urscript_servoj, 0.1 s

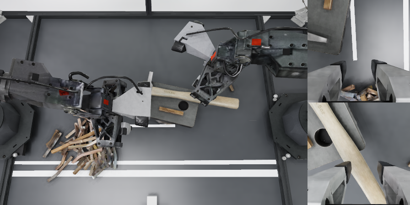R joints -14 -4 24 -3 66 25, 84 -146 155, 6 9 -99, 80 -60 0, 32. L joints -1 1 23 0 46 0, -8 55 144, 0 -35 -94, -100 3 -1, 31. Camera -131 -13 704, 29 1 -96, 0 -100 -1
servoj([-0.2471, -0.0679, 0.4236, -0.0540, 1.1575, 0.4398]) # right
rq_move(114) # right
servoj([-0.0219, 0.0116, 0.3995, 0.0073, 0.8025, 0.0063]) # left
rq_move(119) # left

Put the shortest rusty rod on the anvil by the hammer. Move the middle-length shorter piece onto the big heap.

servoj([-0.3403, -0.1321, 0.5185, -0.0518, 1.1597, 0.4965]) # right
rq_move(112) # right
servoj([0.0322, 0.1257, 0.2310, -0.0563, 0.8586, 0.1519]) # left
rq_move(115) # left
